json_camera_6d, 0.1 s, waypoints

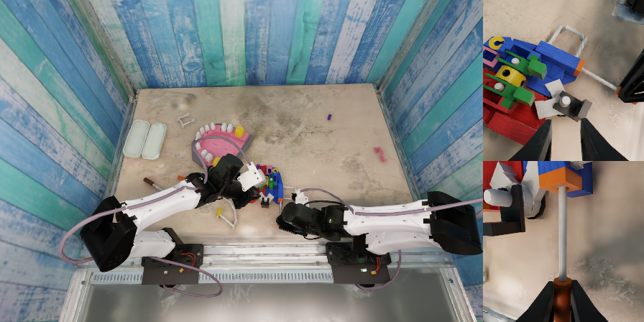R 133 202 908, -44 12 89, 86 36 37, 12. L 48 108 885, 70 21 69, 36 73 -58, 22. Camera 924, -2 -50 -86
{"right": {"position": [0.133, 0.202, 0.908], "rotation": [0.272, -0.927, 0.259, 0.856, 0.356, 0.374], "gripper": 0.012}, "left": {"position": [0.048, 0.108, 0.885], "rotation": [0.621, -0.653, -0.434, 0.357, 0.728, -0.585], "gripper": 0.022}}

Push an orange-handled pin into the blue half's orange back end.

{"right": {"position": [0.133, 0.201, 0.908], "rotation": [0.282, -0.926, 0.250, 0.858, 0.360, 0.367], "gripper": 0.007}, "left": {"position": [0.068, 0.064, 0.909], "rotation": [0.635, -0.753, -0.174, 0.569, 0.608, -0.553], "gripper": 0.000}}
